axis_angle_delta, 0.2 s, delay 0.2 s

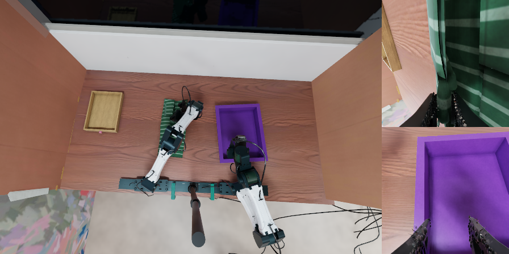R 252 -211 198, 75 2 -66, 3 -100 0, 37. L 417 156 51, 4 76 -64, -10 -64 -76, 11. Camera 73 19 1164, 26 1 -97, 4 -100 0

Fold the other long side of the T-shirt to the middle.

right position: 0.0 0.0 0.0; rotation: -0.50 0.70 -0.50 0.1; gripper: 3.8
left position: 0.2 -1.0 0.7; rotation: 0.18 -0.98 -0.08 3.5; gripper: 0.0
